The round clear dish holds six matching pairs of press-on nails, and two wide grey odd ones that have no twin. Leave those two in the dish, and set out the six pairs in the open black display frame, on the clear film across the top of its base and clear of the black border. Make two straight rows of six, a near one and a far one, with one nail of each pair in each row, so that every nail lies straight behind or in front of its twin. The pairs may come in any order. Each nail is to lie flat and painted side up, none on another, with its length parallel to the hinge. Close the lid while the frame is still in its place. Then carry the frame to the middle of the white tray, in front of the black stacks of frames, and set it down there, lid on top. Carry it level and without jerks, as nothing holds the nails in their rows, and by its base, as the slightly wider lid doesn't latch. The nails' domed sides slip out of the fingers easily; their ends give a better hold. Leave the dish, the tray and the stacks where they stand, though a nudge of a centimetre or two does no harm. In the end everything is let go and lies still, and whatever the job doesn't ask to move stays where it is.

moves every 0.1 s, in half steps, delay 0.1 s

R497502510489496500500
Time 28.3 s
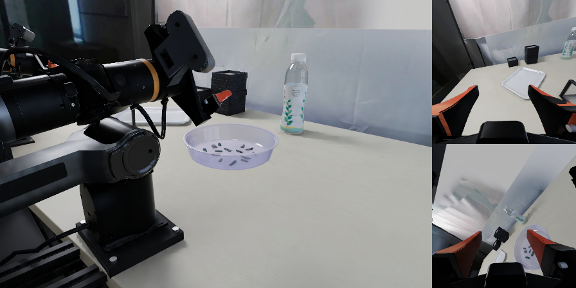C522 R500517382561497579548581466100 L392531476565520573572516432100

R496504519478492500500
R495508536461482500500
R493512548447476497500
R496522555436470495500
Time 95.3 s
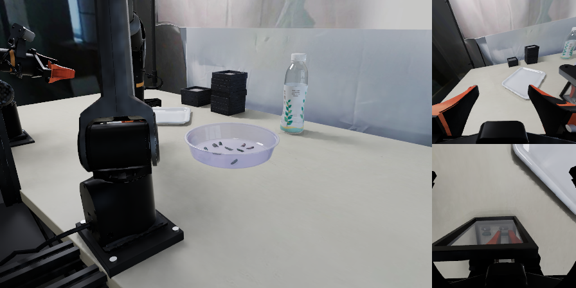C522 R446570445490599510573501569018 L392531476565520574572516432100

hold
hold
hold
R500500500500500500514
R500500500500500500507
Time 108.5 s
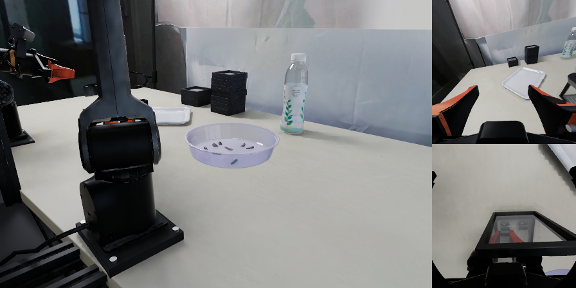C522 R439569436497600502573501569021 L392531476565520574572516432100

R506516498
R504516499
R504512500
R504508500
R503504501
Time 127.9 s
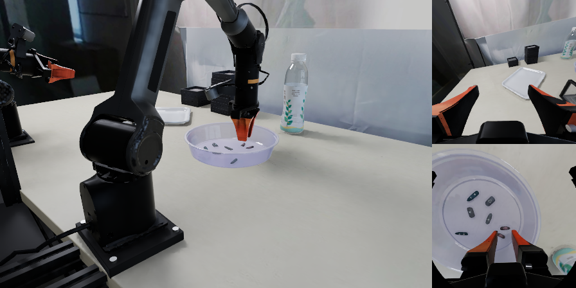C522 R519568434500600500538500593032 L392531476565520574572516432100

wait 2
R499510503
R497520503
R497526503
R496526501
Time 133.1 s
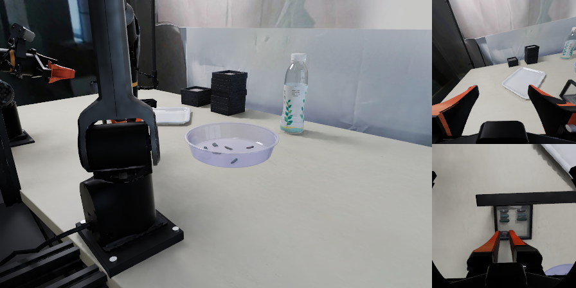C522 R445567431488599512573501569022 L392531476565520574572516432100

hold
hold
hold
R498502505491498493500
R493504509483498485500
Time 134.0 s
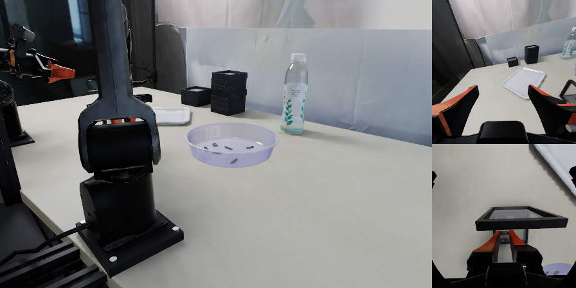C522 R442566436496600505572499569022 L392531476565520574572516432100

R506526489492500495500
R505524490492500497500
R505524490493500498500
R505524490493500498500
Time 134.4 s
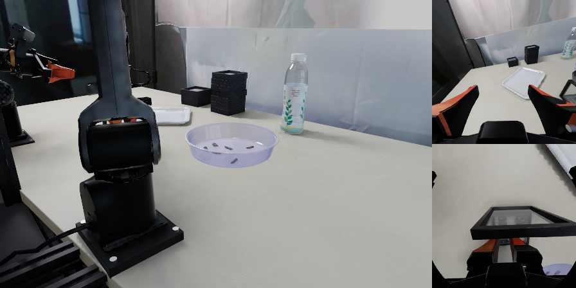C522 R442568435498600503572499569022 L392531476565520574572516432100

R505520490495500498500
R505518490495500498500
R503516490
R503516490
R505516490
R505516490
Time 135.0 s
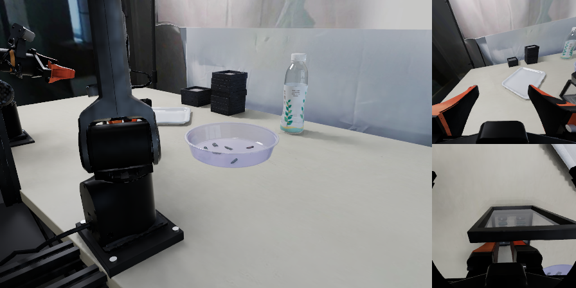C522 R442569435498600502572500569022 L392531476565520574572516432100

R503512492
R503508497
hold
hold
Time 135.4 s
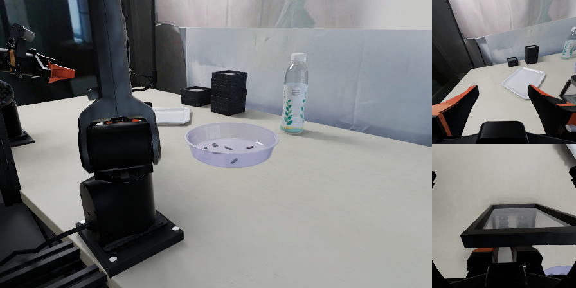C522 R443571434499600501572501569022 L392531476565520574572516432100

hold
hold
R500500500500498500514
R500500500500498500507
hold
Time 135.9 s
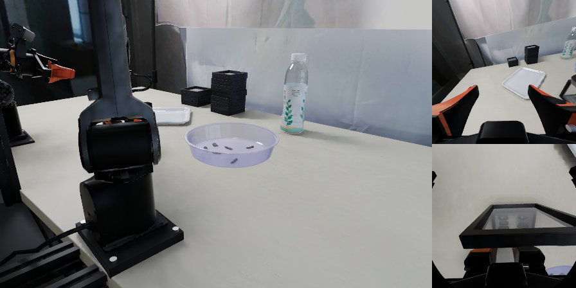C522 R443571434499600501572500569029 L392531476565520574572516432100

hold
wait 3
R502476495
R507452491
R535424486500502500500
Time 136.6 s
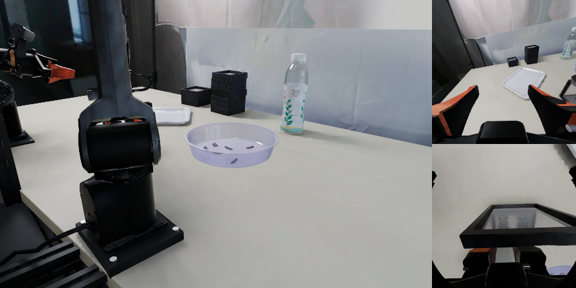C522 R443569434499600501572500569029 L392531476565520574572516432100

R564404482499504498500
R610426485499508498504
R644456490499510498500
R664480491499510498500
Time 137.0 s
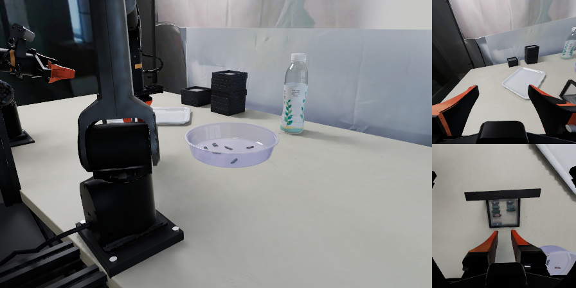C522 R454559433499600502574500567031 L392531476565520574572516432100

R667490487497510499500
R665490488497508499500
R665490488497508499500
R664490491497508499500
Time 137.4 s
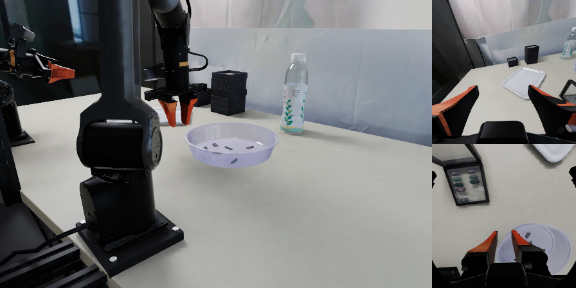C522 R482558432500600502579499562032 L392531476565520574572516432100

R664492491497508499500
R664500491497510499500
R661506489498510501500
R621532492498506501500
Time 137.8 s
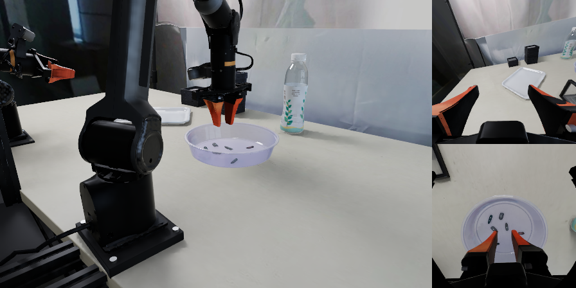C522 R513558431501600502583498556032 L392531476565520574572516432100

R583556492
R542556497
R523544504
R512520504
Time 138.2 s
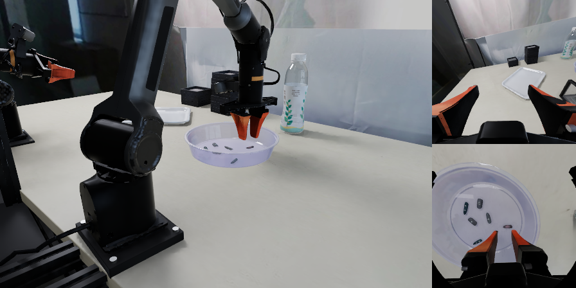C522 R522567430500600499583501556032 L392531476565520574572516432100

R509506501
R504500499
hold
hold
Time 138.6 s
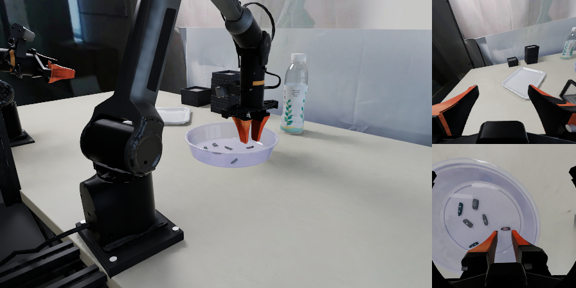C522 R523568430500600500583500556032 L392531476565520574572516432100

hold
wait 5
R501510502
R501520504
R501526504
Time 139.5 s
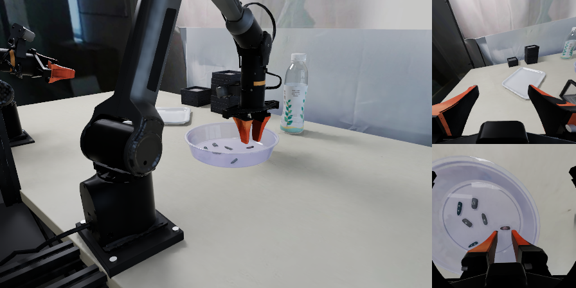C522 R523569430500600500583500556032 L392531476565520574572516432100

R501528502
R501522502
R501518502
R499514503
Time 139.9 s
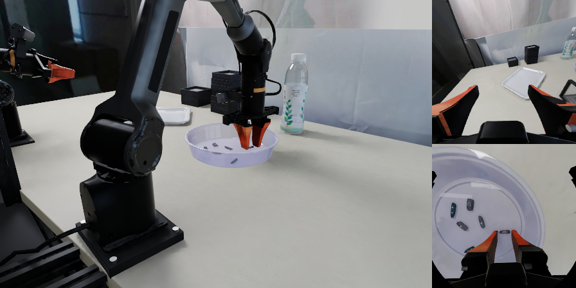C522 R523572430500600500583500556032 L392531476565520574572516432100

R498512501
R498508501
R498506501
R498506501
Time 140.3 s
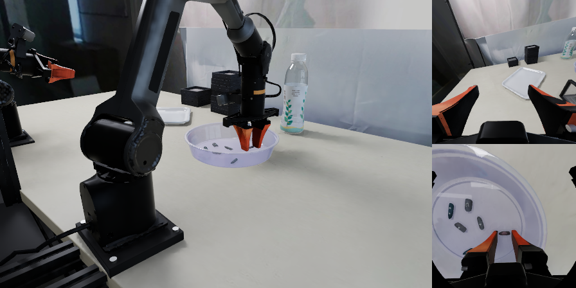C522 R523573430500600500583500556032 L392531476565520574572516432100

R498506501
R498506501
R498506501
R498506501
R498506501
R498504501500500500486
R498504501500500500486
R500506500500500500492
R500504500
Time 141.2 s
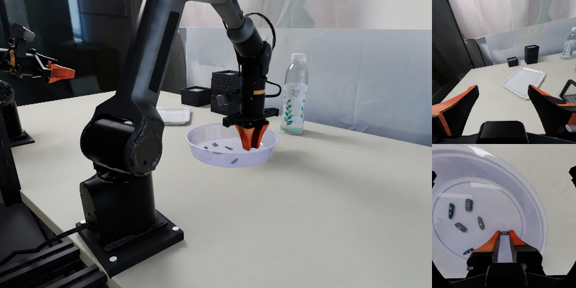C522 R523573430500600500583500556022 L392531476565520574572516432100

R500504500
R500504500
R498492501498500501507
R496478500
R489446500501498502500
R485414501503496501500
R446396504506494504500
R406398506508490505500
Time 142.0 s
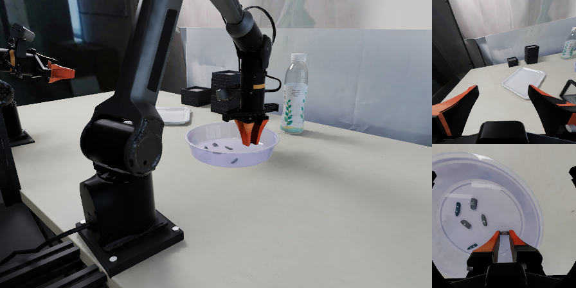C522 R522568430500600501583499556022 L392531476565520574572516432100

R363430506507488508500
R340462502506490510500
R334480502506492510500
R337484505510492509500
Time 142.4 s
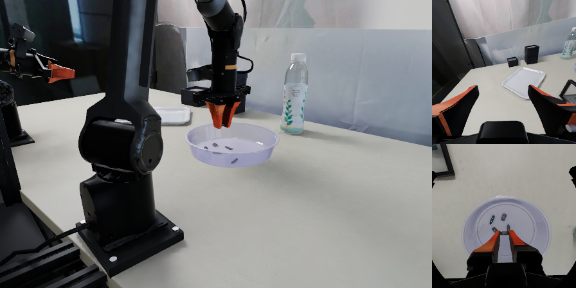C522 R501559431496600504578501563022 L392531476565520574572516432100

R341482510511492506500
R342482512512494508500
R344494517512494508500
R346504523512494508500
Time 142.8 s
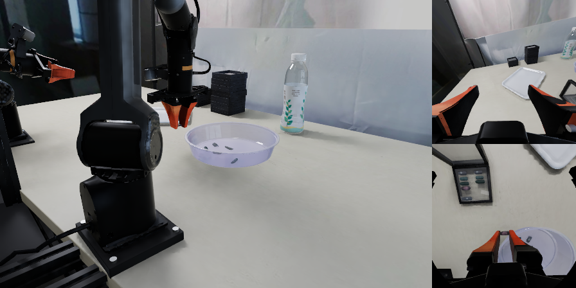C522 R471559432491599507573501568022 L392531476565520574572516432100

R376522533511496506500
R405536537506500504500
R441536531
R463522527
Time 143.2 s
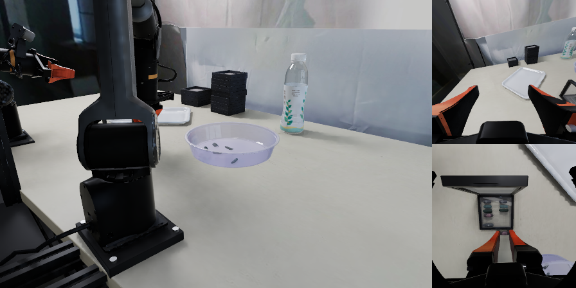C522 R454566435489599510571501571022 L392531477565520574572516432100

R481502522
R489492517
R494488513
R495486510
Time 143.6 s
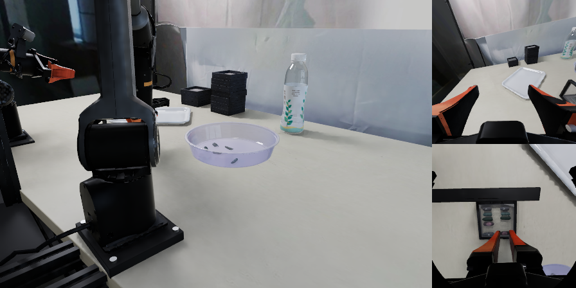C522 R452568437489599510571501570022 L392531477565520574572516432100

R495486510
R495486510
R497488508
R498492501
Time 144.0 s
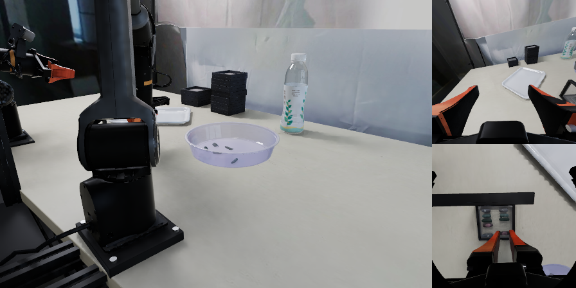C522 R452567438489599511572500570022 L392531477565520574572516432100

R499494498
R499496498
R499496498
R499496498
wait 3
